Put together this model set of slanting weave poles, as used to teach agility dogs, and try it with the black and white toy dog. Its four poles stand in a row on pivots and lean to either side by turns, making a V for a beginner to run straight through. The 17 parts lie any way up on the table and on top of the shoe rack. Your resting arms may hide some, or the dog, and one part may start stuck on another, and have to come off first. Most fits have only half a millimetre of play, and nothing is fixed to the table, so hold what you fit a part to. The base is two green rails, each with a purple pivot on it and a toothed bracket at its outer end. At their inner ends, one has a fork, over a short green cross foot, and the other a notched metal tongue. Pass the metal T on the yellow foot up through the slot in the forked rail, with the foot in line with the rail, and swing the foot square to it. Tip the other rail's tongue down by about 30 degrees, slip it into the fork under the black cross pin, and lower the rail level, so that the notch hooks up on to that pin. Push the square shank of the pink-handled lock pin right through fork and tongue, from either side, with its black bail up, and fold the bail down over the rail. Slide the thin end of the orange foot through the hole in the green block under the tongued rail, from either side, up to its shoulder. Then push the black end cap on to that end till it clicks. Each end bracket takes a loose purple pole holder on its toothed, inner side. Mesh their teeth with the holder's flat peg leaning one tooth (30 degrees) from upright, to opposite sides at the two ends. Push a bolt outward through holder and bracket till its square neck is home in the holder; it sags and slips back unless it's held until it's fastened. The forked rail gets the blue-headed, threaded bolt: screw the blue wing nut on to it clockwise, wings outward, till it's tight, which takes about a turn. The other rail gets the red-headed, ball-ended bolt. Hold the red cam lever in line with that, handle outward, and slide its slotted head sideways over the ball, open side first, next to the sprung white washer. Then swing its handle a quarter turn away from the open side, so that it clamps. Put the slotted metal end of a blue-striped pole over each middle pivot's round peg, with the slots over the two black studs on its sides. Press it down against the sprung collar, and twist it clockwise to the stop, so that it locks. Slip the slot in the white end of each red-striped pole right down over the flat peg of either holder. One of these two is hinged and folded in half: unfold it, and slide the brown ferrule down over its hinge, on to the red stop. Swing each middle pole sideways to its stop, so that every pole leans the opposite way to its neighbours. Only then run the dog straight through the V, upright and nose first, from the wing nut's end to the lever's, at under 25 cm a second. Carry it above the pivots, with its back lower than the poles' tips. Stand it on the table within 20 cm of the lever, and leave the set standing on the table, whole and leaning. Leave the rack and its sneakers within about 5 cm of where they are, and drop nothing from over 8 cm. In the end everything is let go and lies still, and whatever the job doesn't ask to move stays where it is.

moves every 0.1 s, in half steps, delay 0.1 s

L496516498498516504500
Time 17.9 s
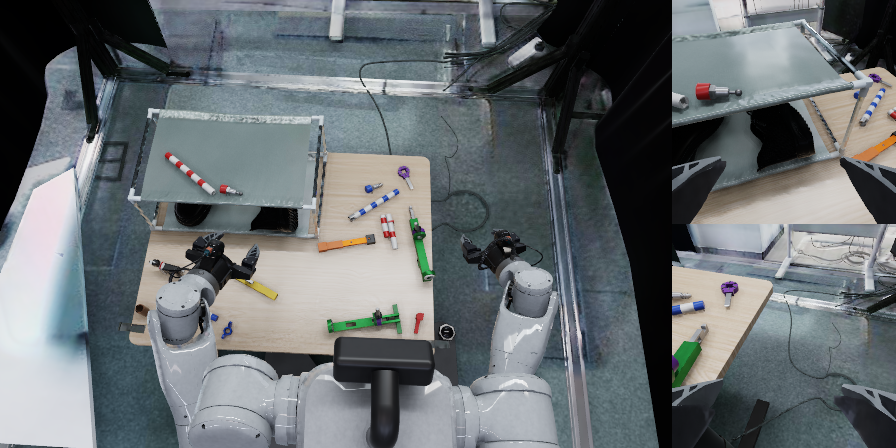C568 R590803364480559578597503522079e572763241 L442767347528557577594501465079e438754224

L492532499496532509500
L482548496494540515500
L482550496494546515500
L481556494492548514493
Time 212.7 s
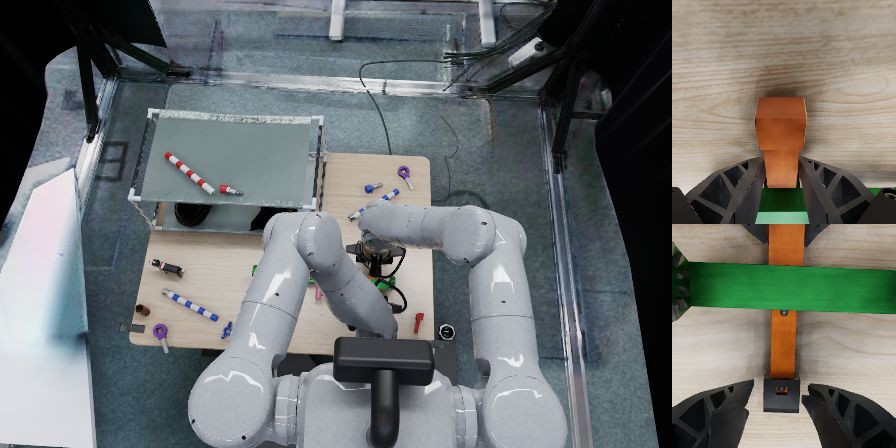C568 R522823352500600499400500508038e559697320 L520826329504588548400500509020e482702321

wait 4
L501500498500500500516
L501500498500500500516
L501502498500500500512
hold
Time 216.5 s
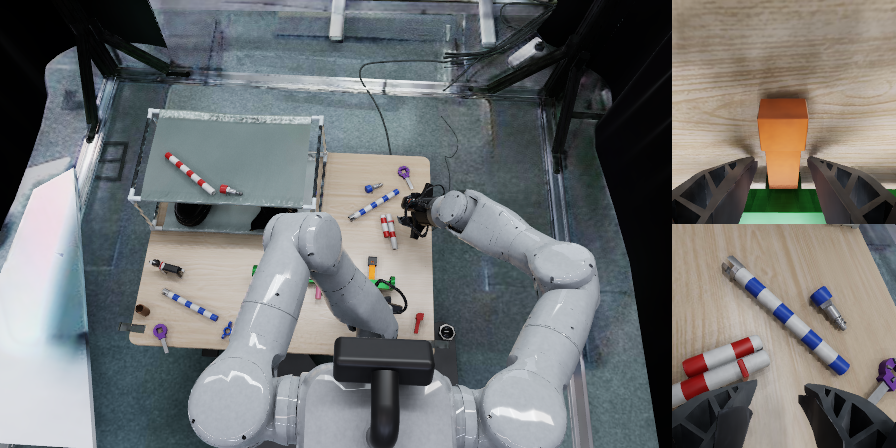C568 R544815388456579543542476588034e598714305 L521826328504588548400500509035e482702321

R527508529496548520500e510538478
R523508527496544518500e505538478
R524506530496546518500
R522506525496544518500
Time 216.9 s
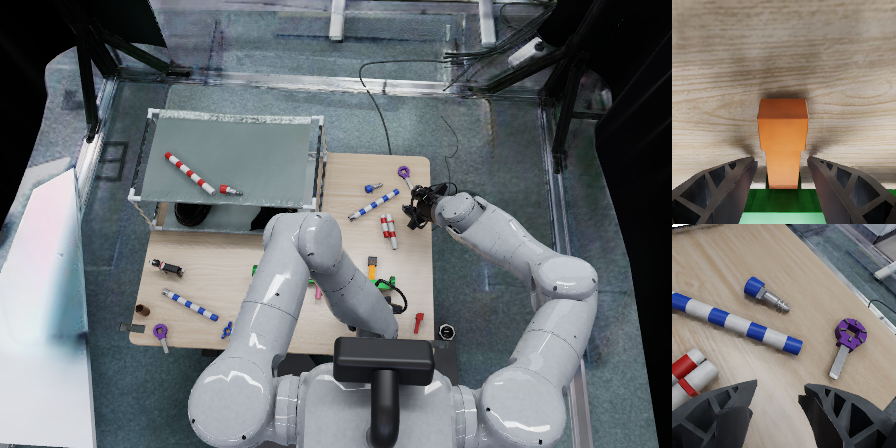C568 R549815394462575555571485569034e599720302 L521826328504588548400500509035e482702321

R522506525497540516500
R516506522496536514500
R515506522496536514500
R511504520498532514500
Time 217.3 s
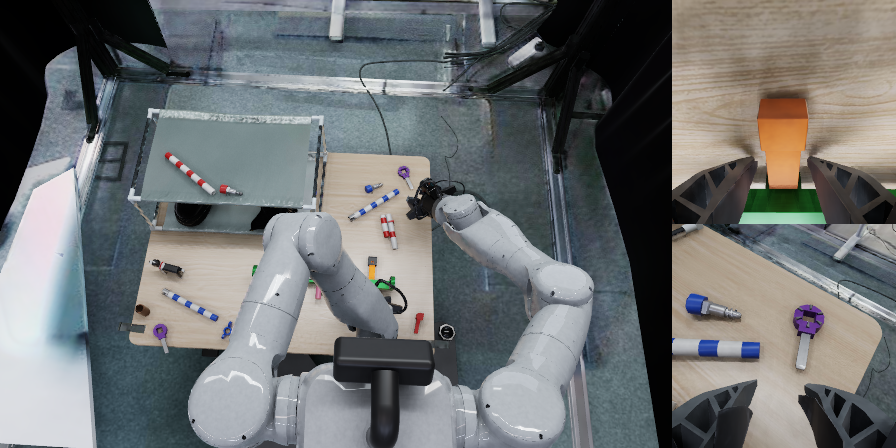C568 R553816400471572563589495546034e598724300 L521826328504588548400500509035e482702321

R512506516497528512500
R507504509498516505500
hold
hold
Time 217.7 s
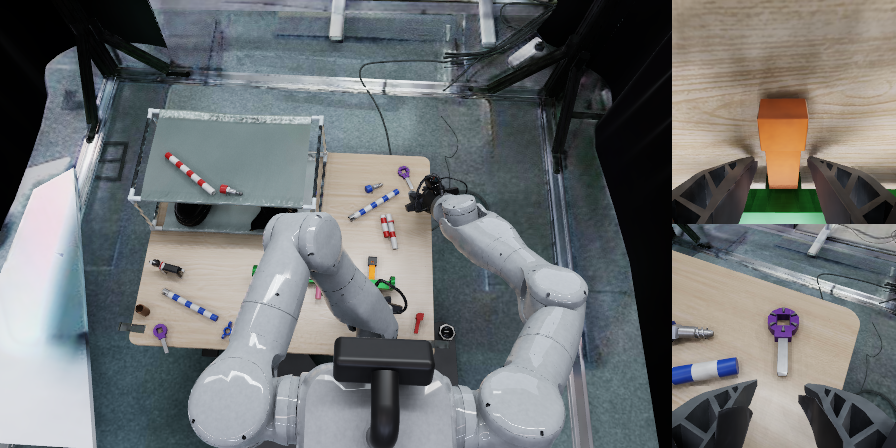C568 R554816402475571566594501535034e596726300 L521826328504588548400500509035e482702321

hold
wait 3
R495516515502500495488
R491528526504500491488
R485530524503498493492
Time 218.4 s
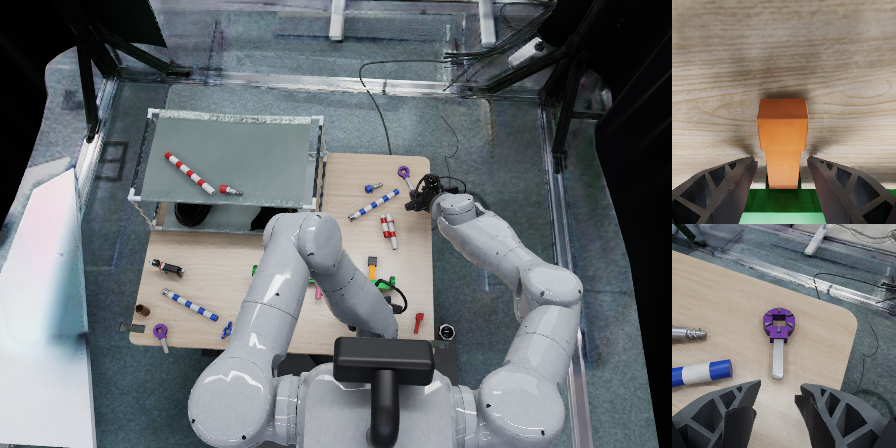C568 R554819405478571567594497534023e593728301 L521826328504588548400500509035e482702321

R489526519502498495493
R496522518502500496495
R494518515
R497514512
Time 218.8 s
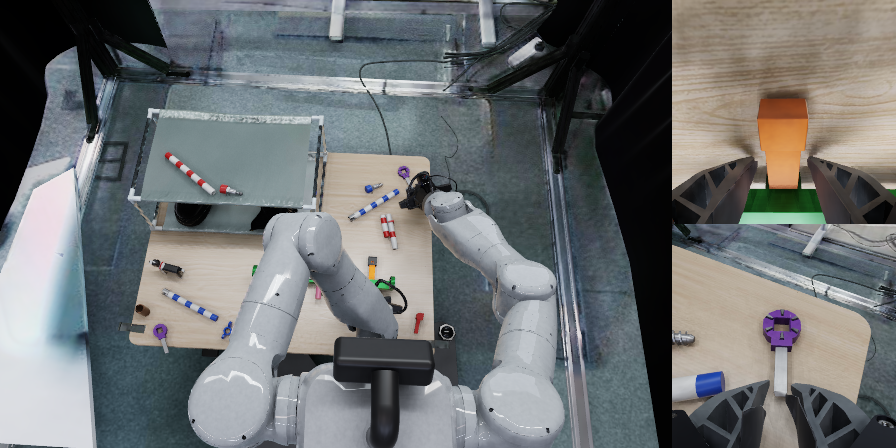C568 R552823409479571567594495535018e584730304 L521826328504588548400500509035e482702321

R496512509
R498512510
R496512509
R498510510
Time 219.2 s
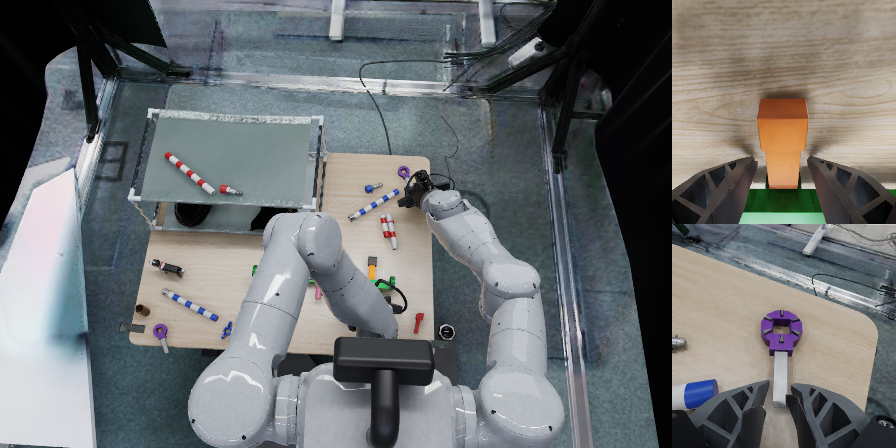C568 R551826411479571567594495534018e578732305 L521826328504588548400500509035e482702321

R498508505
R499504502
hold
hold
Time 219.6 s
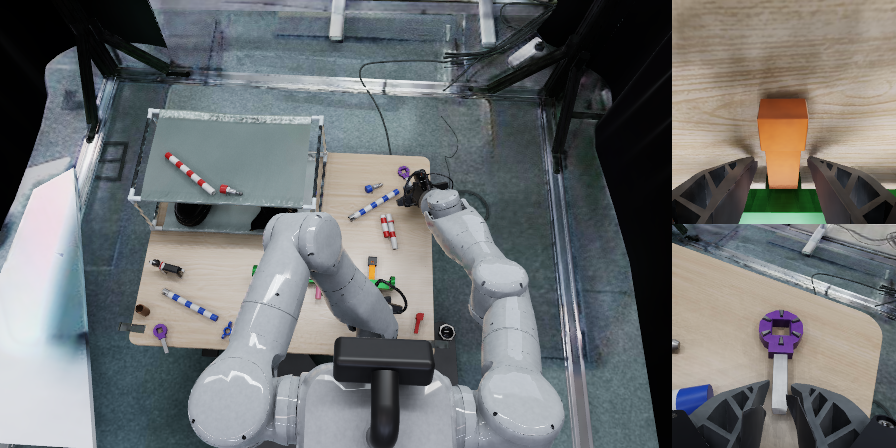C568 R551826411479571567594495534018e574733306 L521826328504588548400500509035e482702321

hold
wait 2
R500500500501498498482
R500500500501498498482
R500500500500500500491
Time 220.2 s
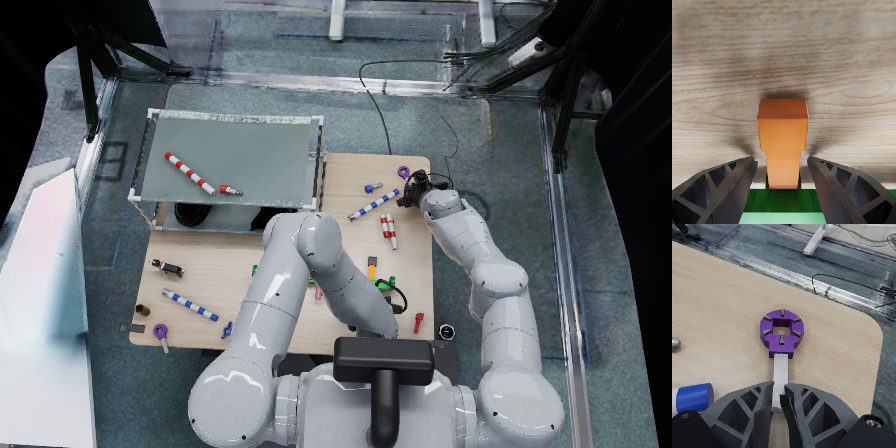C568 R551827411479571567593494535010e574733306 L521826328504588548400500509035e482702321

R500498500500500500491
R500498500500500500491
hold
hold
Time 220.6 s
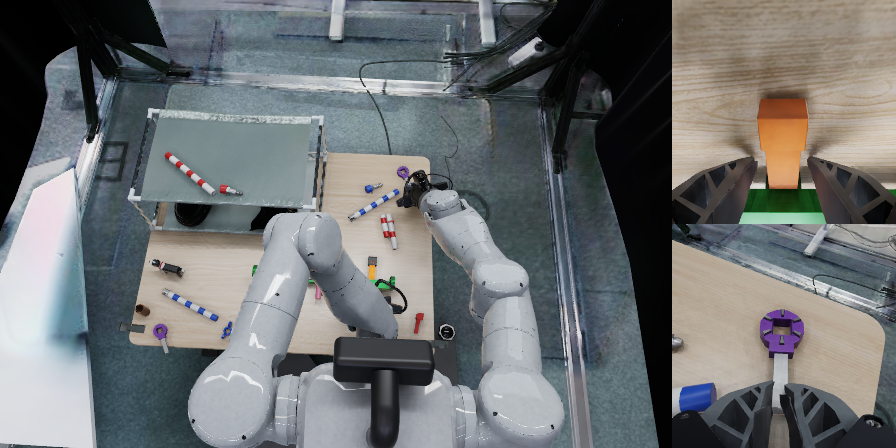C568 R551827411479571567593494536010e576732306 L521826328504588548400500509035e483702321

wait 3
R500482500 L499486493
R500466500 L497472486
R499450502 L500462480
R496444500501498503491 L500462480e482482507
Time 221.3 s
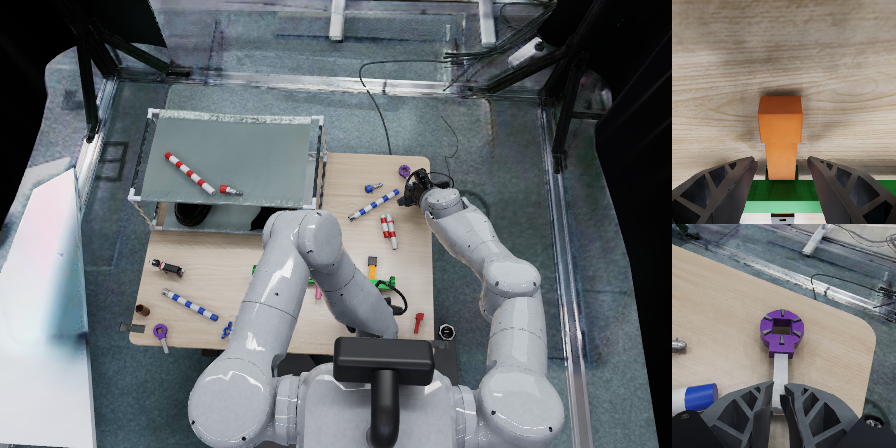C568 R551822411480571567593493535010e583729305 L520822326504588548400500509035e482699322

R492440479499488506491 L493460482e472482510
R492440457499478508491 L488460484
R495442430498468510491 L467458490
R491442411496460514491 L450454500
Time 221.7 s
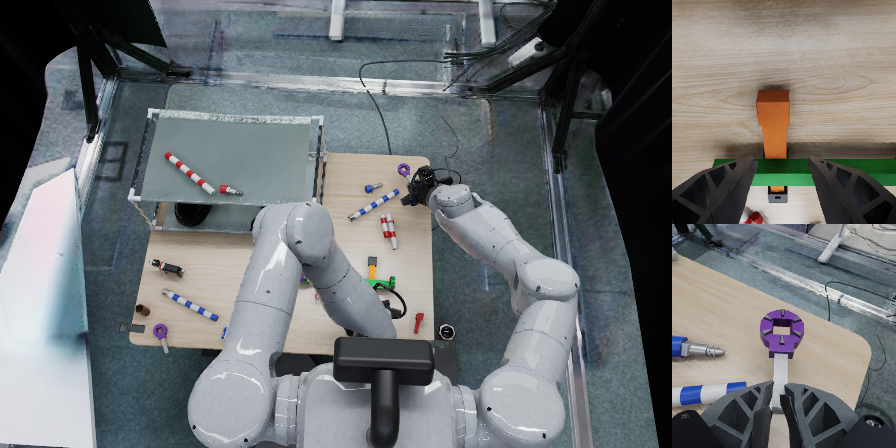C568 R549810402466571562587499548010e597723301 L517814323504588548400500509035e477694323

R492450403496456514491 L442454503
R493456401496456514491e567476446 L441456505
R494472395494458513491e554488447 L450464504e443466506
R491484391495460515491 L457470503e446474503
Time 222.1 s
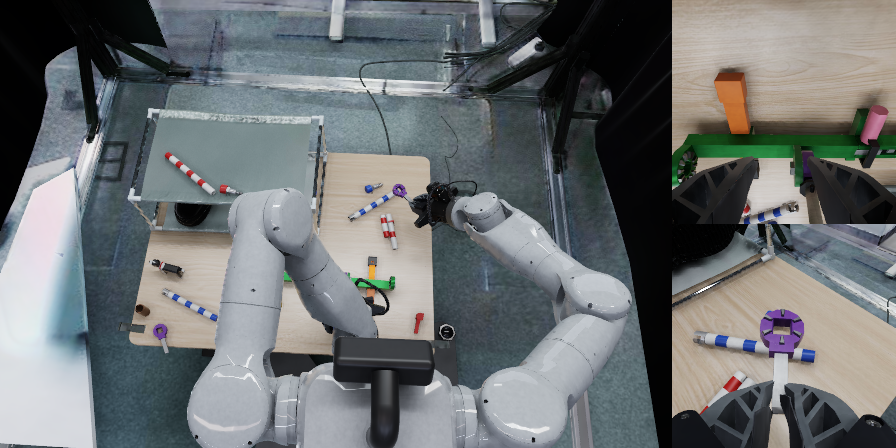C568 R547802381442568545567509574010e611716292 L506806324505588548400500509035e469686325

R490496389495458515491 L477484499
R492502388494458513491 L492494499
R492506388494460513491
R491506387494458513491
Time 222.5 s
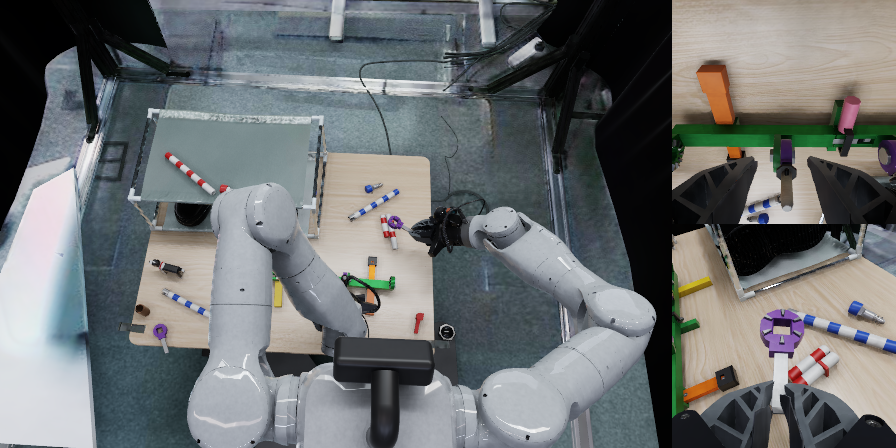C568 R545800359425562522541517590010e617715286 L503804324504588548400500509035e464684325

R492510394493460510491
R493512405495464511491e504520482 Le484508502
R494520410495466511491e498528484 Le482508501
R495526417495470511491 L502502496
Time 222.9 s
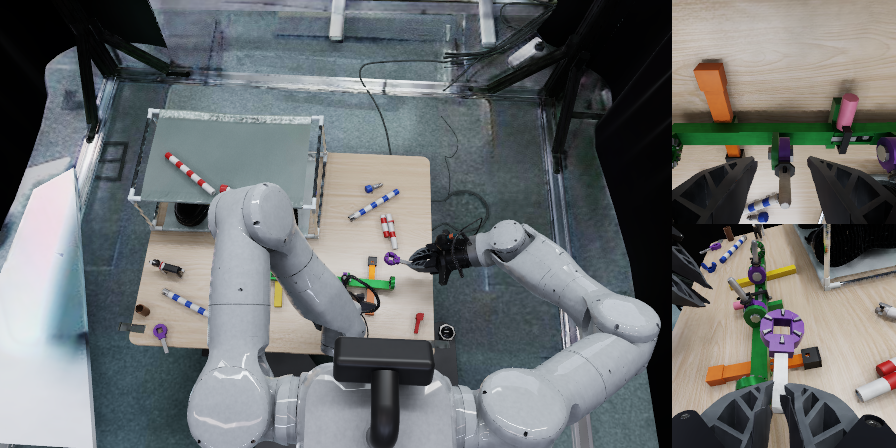C568 R543802339417556498513522597010e618717283 L502804325504588548400500509035e463684325

R493530421495470511491 L503500497
R492534422495470511491
R493540427494472508491
R490540432495472507491
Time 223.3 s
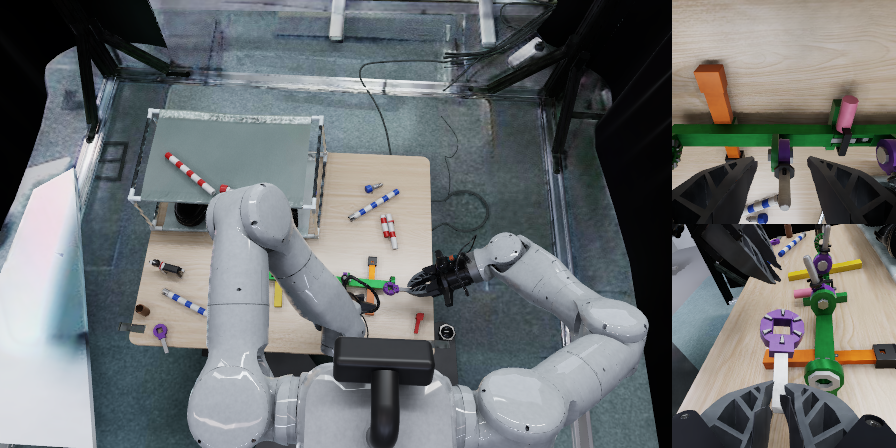C568 R542808324416549479490525596010e615722283 L502804324504588548400500509035e461685325

R484540456498482505491 Le484510502
R482542477498492504491 Le482512501
R490528489
R496512494
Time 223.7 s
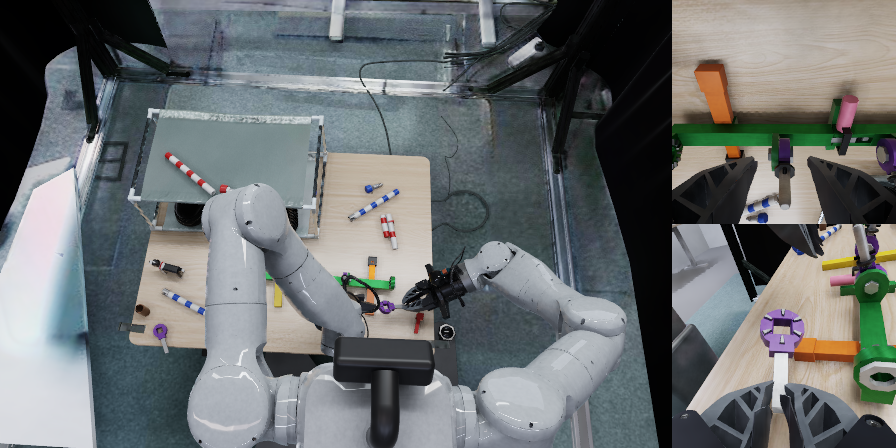C568 R539815318416547471482525595010e611726285 L503804324504588548400500509035e460686325

hold
hold
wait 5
L513498495496516498500
L529498489493530497500
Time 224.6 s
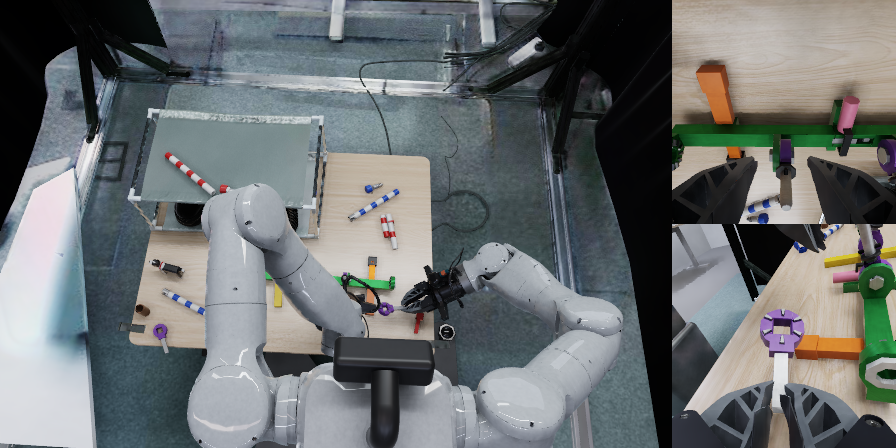C568 R539815318417547471481526595010e611727286 L504804323507588546401501514035e460685325

L531496489493534497505
L531494489493534497505
L530494491495534498508
L530494491495534498506
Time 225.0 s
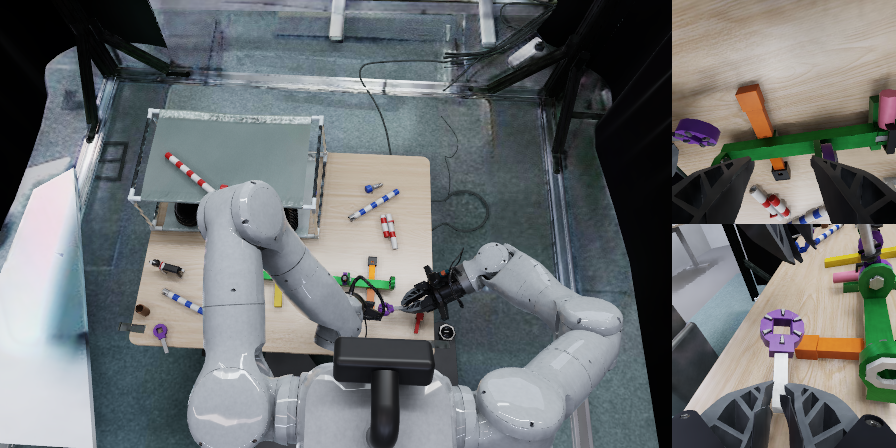C568 R539815318417547471481526595010e611727286 L512803320520591537408505538041e459681325

L531496489493534497508e495482498
L531496494495534498505e493484497
L528496497495530498508
L525496498495524498506
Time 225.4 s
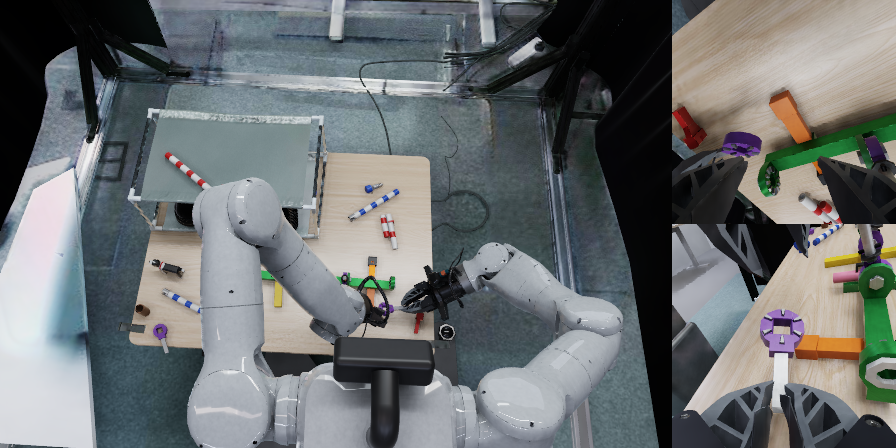C568 R539815318417547471481526595010e611727286 L518802317530592525420510560051e458678324

L520496500496520498500
L512498503501512498500
L510498502501508498500
L510500498498510499500
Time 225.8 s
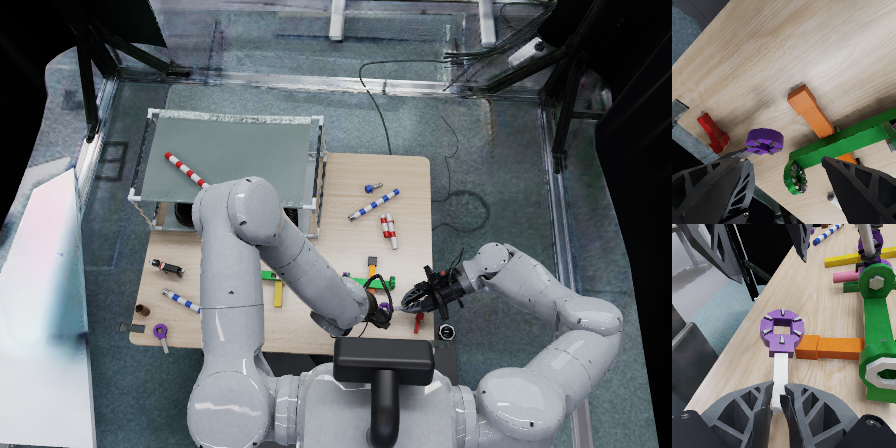C568 R539815318417547471481526595010e611727286 L522802316534592520427512567054e459676324

L509498500498512499500
L508498501498510499500
L508500501498510499500
L510500502500510500500
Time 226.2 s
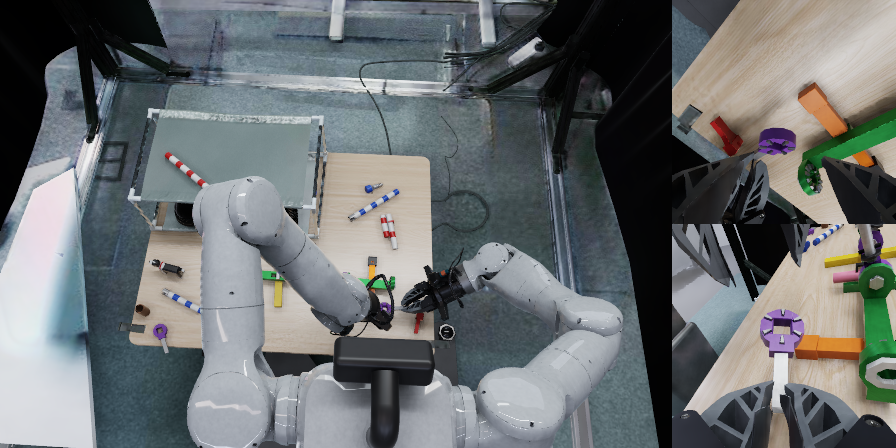C568 R539815318417547471481526595010e611727286 L524801315537592515433515573054e459675323

L505500502500506500500
hold
L500500504
L500500504
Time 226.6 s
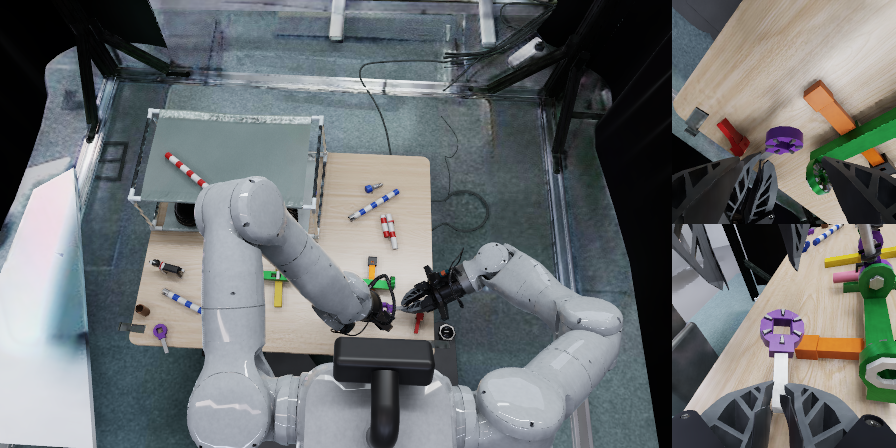C568 R539815318417547471481526595010e611727286 L525801315537592514435515575054e460675323

L498500504
L498500504
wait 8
L507514503
L513530506502502501500
L514536504
